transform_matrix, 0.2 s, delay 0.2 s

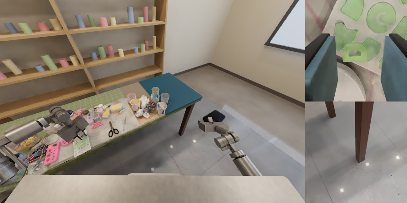R 537 -394 51, 75 1 -66, 1 -100 -1, 82. L 430 512 37, 1 0 -100, -89 46 -1, 25. Base. Camera 73 -1 726, 72 1 -69, 1 -100 -1
right matrix: 0.657 0.008 0.754 0.537 -0.003 -1.000 0.013 -0.394 0.754 -0.011 -0.657 0.051; gripper: 0.082
left matrix: -0.459 -0.888 0.006 0.430 -0.888 0.459 -0.003 0.512 0.000 -0.006 -1.000 0.037; gripper: 0.025
base: 0.000 0.000 0.000

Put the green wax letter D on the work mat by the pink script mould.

right matrix: 0.657 0.008 0.754 0.537 -0.003 -1.000 0.013 -0.394 0.754 -0.011 -0.657 0.050
left matrix: -0.489 -0.872 0.006 0.431 -0.872 0.489 -0.004 0.513 0.001 -0.007 -1.000 0.036
